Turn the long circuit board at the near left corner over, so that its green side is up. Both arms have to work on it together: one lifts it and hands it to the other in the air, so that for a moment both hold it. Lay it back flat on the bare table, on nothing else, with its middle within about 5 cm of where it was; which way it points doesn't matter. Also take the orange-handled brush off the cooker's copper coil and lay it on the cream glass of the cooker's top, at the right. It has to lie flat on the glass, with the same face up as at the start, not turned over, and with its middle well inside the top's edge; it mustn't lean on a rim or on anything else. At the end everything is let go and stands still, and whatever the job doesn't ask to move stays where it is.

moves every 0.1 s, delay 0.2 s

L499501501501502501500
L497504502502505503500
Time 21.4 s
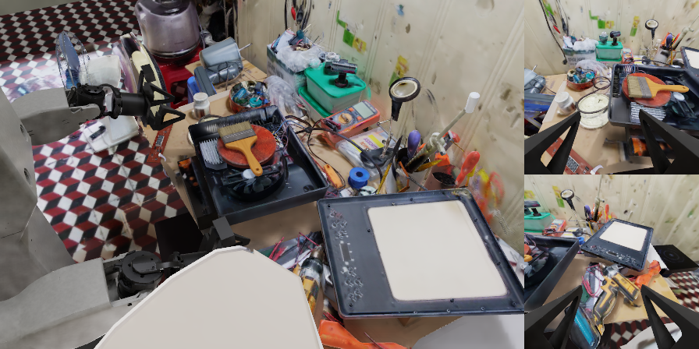C548 R495657343585537537541496409089e348643282 L443657457584538539543496410089e301644385

L493507506504510507473
L489510510506514510473
L488510513508515511487
L488510511508515511500
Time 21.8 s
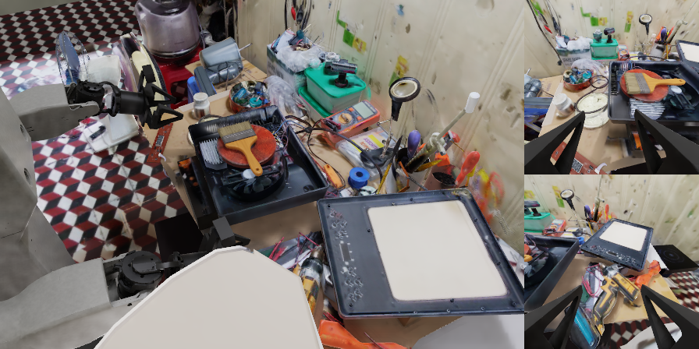C548 R495657343585537537541496409089e348643282 L441658458586542530532503405060e297643394

L489511509507515510500
L489510510507515510500
L488511511507515511500
L487511512507515511500
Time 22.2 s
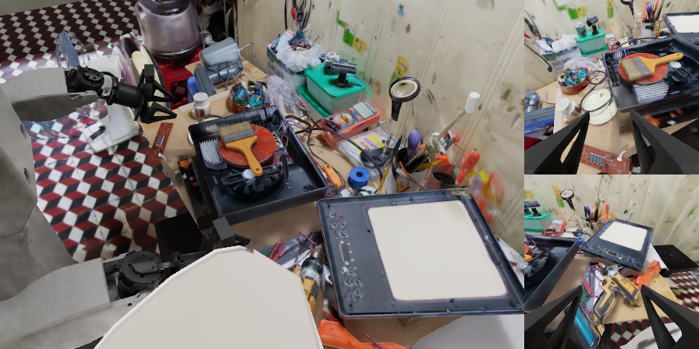C548 R495657343585537537541496409089e348643282 L438662461585551516510516402061e290639414

L488511511508515511500
L488511512508515510500
L488510511507515510500
L488510510507515511500
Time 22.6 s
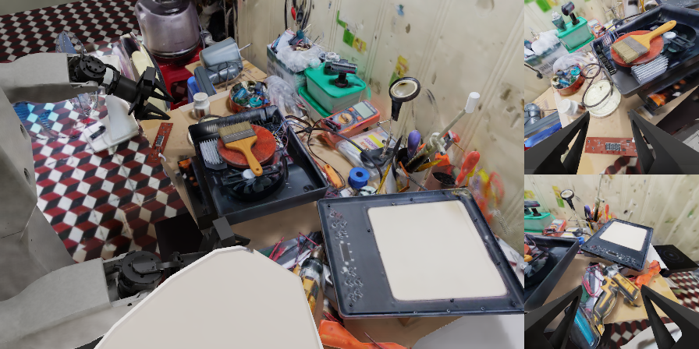C548 R495657343585537537541496409089e348643282 L434666465579561505486526404061e286632434

L489510511508516511500
L489509512507516510500
L489509513508516510500
L490508513508515510500
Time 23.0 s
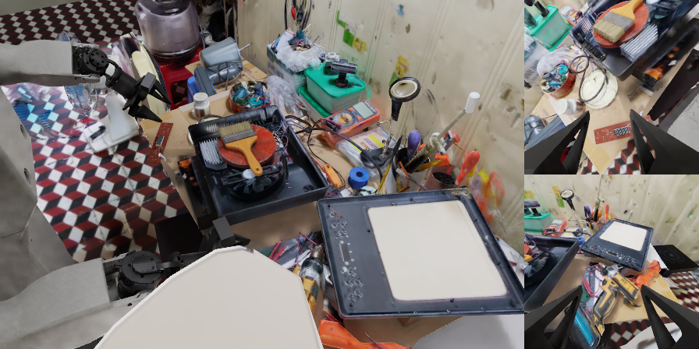C548 R495657343585537537541496409089e348643282 L428671468569572494461530413061e284622452

L489509512508516511500
L490507513507514510500
L489508515508517511500
L491507513507515509500
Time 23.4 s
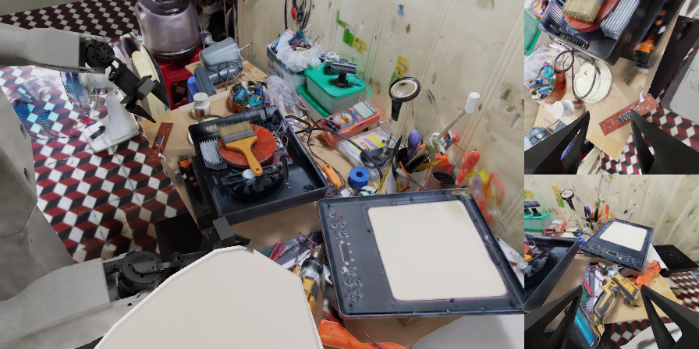C548 R495657343585537537541496409089e348643282 L424675471556582489439531427061e287611467

L489509516509518512500
L492506514507513509500
L496506515507513508500
L499506516507512507500
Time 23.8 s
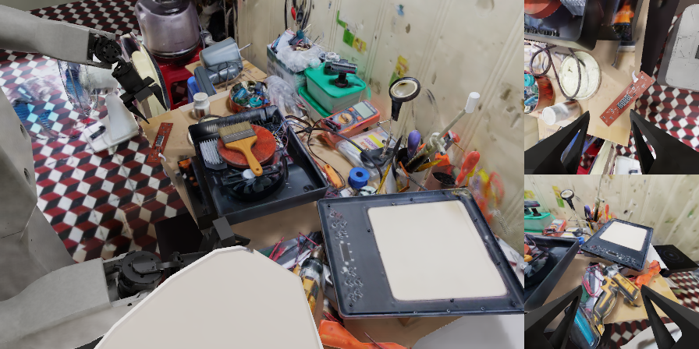C548 R495657343585537537541496409089e348643282 L419680475539591486420526447061e292603478

L493514510507515511500
L498507514507514508500
L501508516507514508500
L502509515507513508500
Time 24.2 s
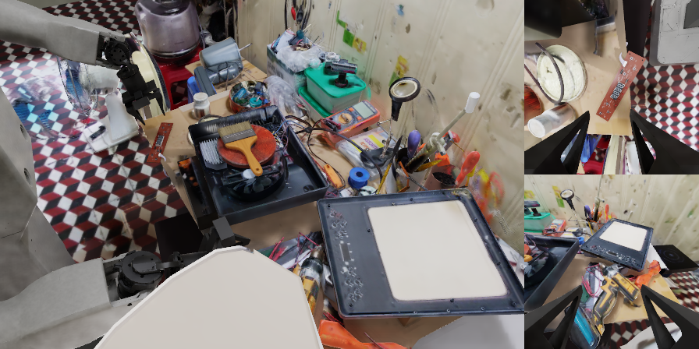C548 R495657343585537537541496409089e348643282 L416685477525596487408519467061e299601484

L501514514507515509500
L502511510506512507500
L504513509506511507500
L505516510506513508500
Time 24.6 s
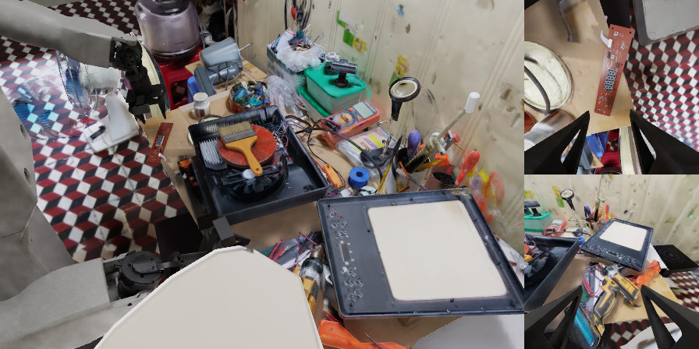C548 R495657343585537537541496409089e348643282 L415691483510599494401509488061e306603486

L505515507504510507500
L507508504502506503500
L505501502
L501499503
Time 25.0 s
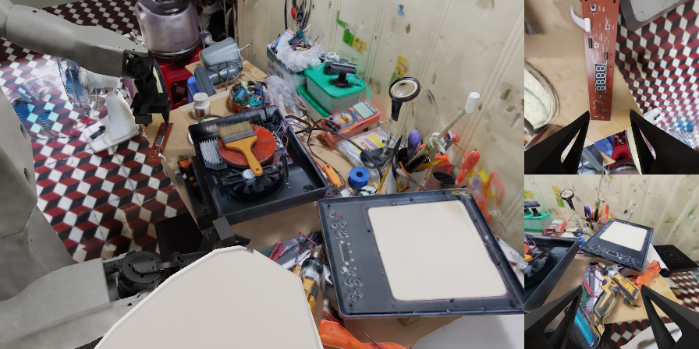C548 R495657343585537537541496409089e348643282 L415697485501600499400501504061e312607485

L499500502
hold
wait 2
L501502499
L503504497
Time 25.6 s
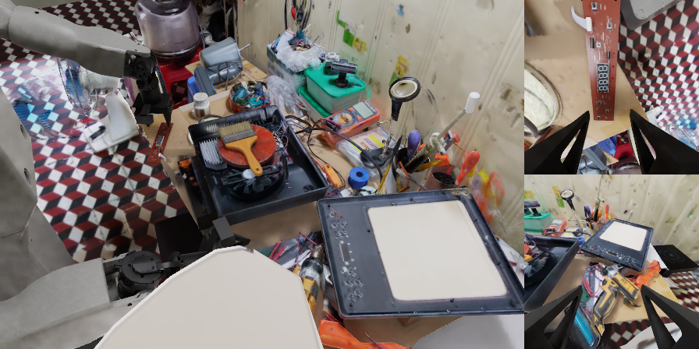C548 R495657343585537537541496409089e348643282 L416697485501600500400501505061e313608485

L504504497501501500500
L505504495
L505505495
L504504496500501500500
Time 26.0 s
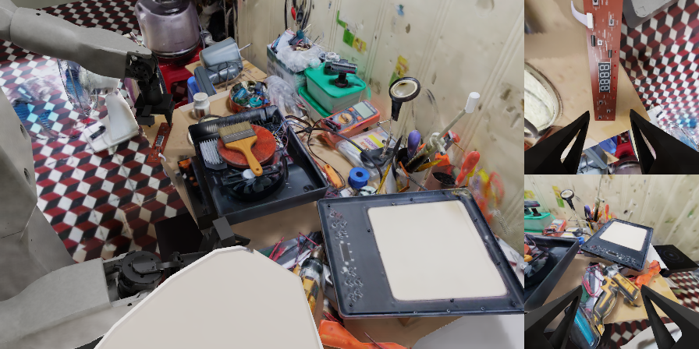C548 R495657343585537537541496409089e348643282 L417698485500600501400500505061e313609484

L504504496
L504504496500501501500
L505504496
L504505496
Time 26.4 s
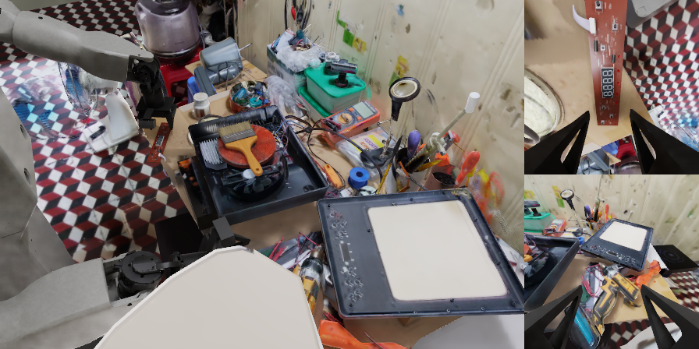C548 R495657343585537537541496409089e348643282 L418700484500600501400500506061e315611483

L502507498
L500507499
L500507499
L502506498
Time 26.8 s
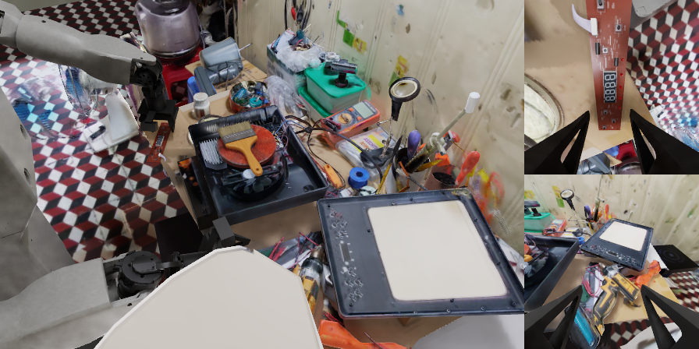C548 R495657343585537537541496409089e348643282 L418702483499600501400499506061e316613482

L501507498
L501507498
L500500500
hold
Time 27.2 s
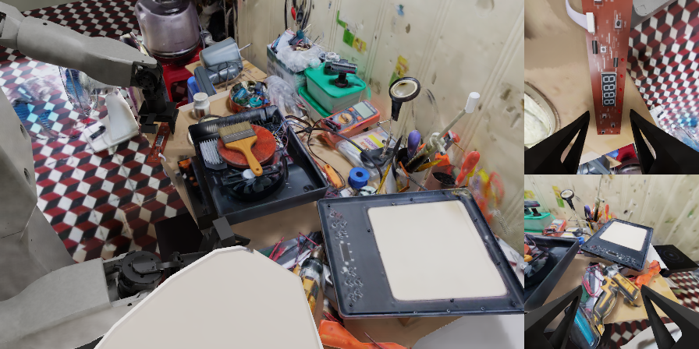C548 R495657343585537537541496409089e348643282 L418703484498600501400498507061e316613482

hold
hold
L500501500500500501465
L500500500500500501465
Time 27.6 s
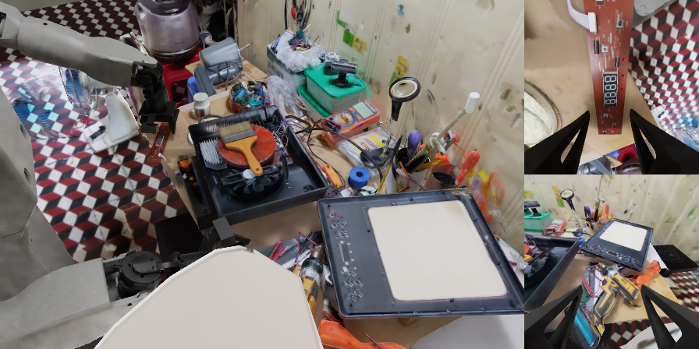C548 R495657343585537537541496409089e348643282 L419703483499600501400499507061e316614482

L500500499500500500479
L499501500500500500488
L499501500500500500488
L500500500500500500488
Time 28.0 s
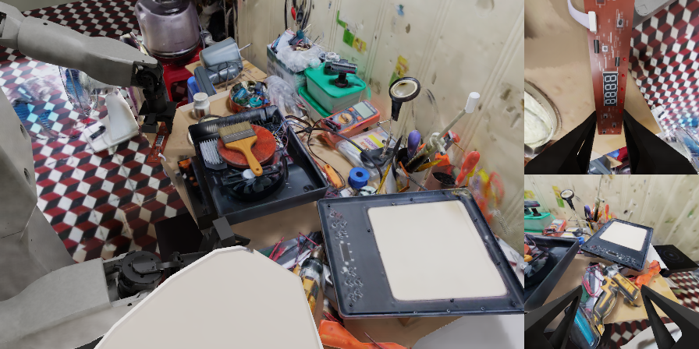C548 R495657343585537537541496409089e348643281 L419703484499600501400499507039e316613482

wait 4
R497499505501497500500 L500495500
R493499509502495500500 L500490500498500500490
R486497520504489499473 L500482499495499499490
R479497528505484499473 L501476500494497498490
R468496540507477499486 L501469499489496496490
R461493549510471498500 L499467495484495496490
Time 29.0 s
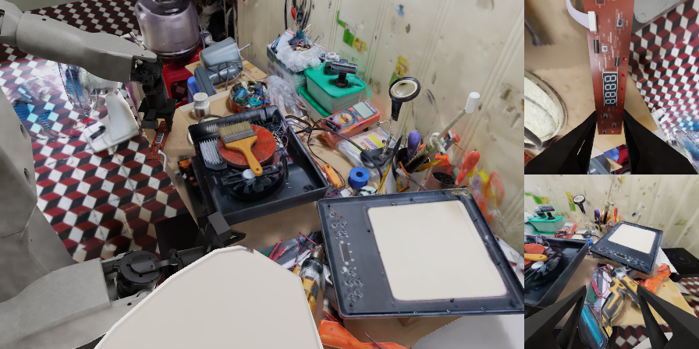C548 R490656351580534550553500415060e349642277 L420697483501600495400502505039e315611483

R457492555511468497500 L499467493479494495490
R458493554510468497500 L500468492475492493490
R460495556510468498500 L501473489472491493490
R464490557511469497500 L499479488472491493490
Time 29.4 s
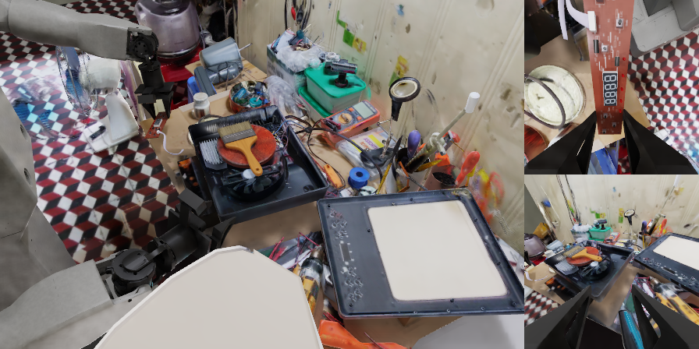C548 R472653374549521584585510448061e356641268 L422682479512593465401510494039e311606486

R468490559511471496500 L500483486472491493490
R473493556510474497500 L500485484472491494490
R486495537506485498500 L500493489484495497490
R489494537505487498500 L501493489483494496490
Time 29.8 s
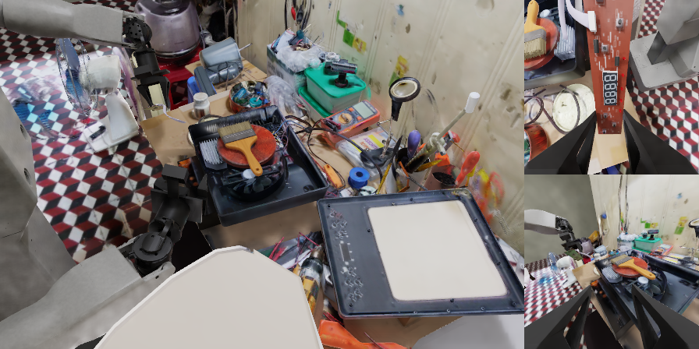C548 R455651398509506599599511491061e371645268 L423671474528569434404514475039e307605485

R491497527504490498500 L502492492487496496490
R484499539505486499500 L504489491482494494490
R491496530505490499500 L501495491488496497490
R488495539505487498500 L503492487482494496490
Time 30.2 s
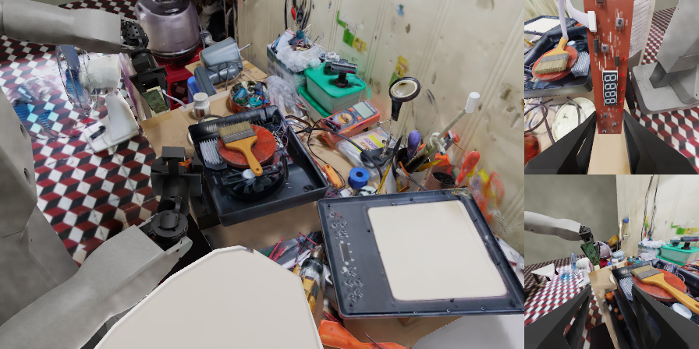C548 R449650410492500600599510508061e382649276 L424667470536552423407513466039e306609481

R491495531504490499500 L502494490487496497490
R488497540505488499500 L505491489482494494490
R491496532505491499500 L502494492487496496490
R487496541505488499500 L503492490484494496490
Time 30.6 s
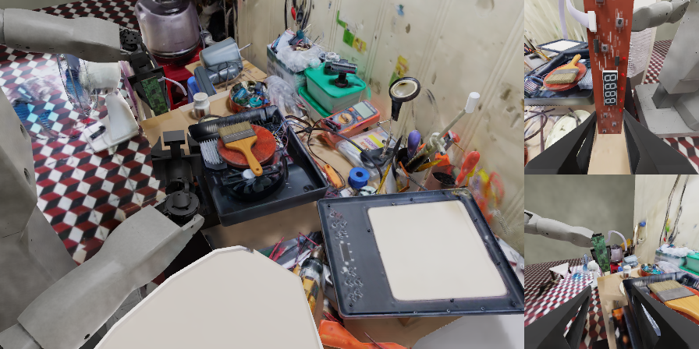C548 R444649424475494597596507525061e390651287 L426664466543532416410510457039e305613477

R491495530504490499500 L501496493490497498490
R489497539505488499500 L503492491485495496490
R493495529505491498500 L502495493489497497490
R492498531503491499500 L503494493489496496490
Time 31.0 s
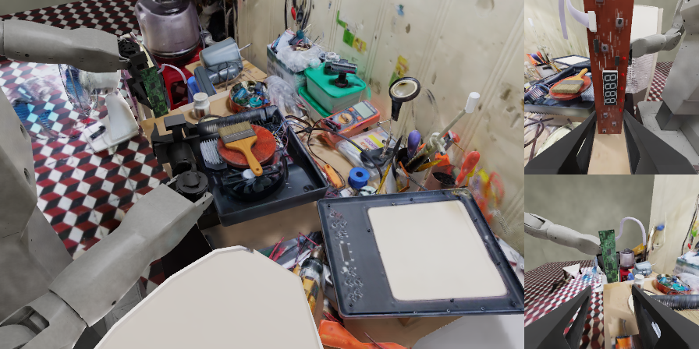C548 R438649437460488591591504541061e397652299 L427660463549514414413505451039e304618472

R489494532504490499500 L502495492489496497490
R491499528503492499500 L502494494490496497490
R496496521503495499500 L501498494492498498490
R498496509502497500500 L500499497496499499490
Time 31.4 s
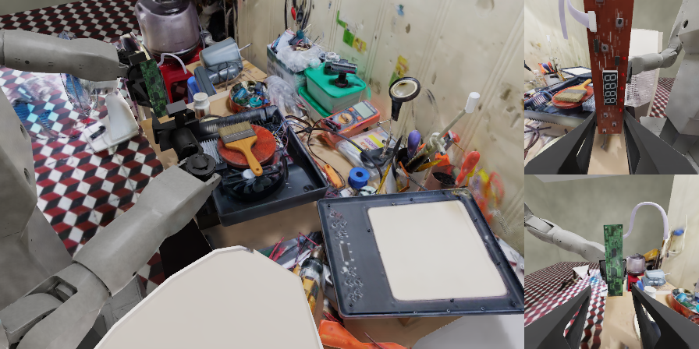C548 R433649449448485584585502553061e403652311 L428658461555499416416501445039e304622468

R500498503
hold
L500498501
hold
